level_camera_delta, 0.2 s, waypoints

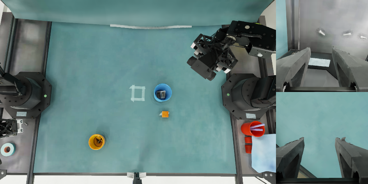R 260 633 251, 1 100 -2, -76 2 65, 40. L -471 699 13, -2 100 8, -99 -1 -13, 28. Camera 788, 1 98 21, 100 -1 0

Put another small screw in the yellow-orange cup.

R500500501501501500501 L450551515503522499501
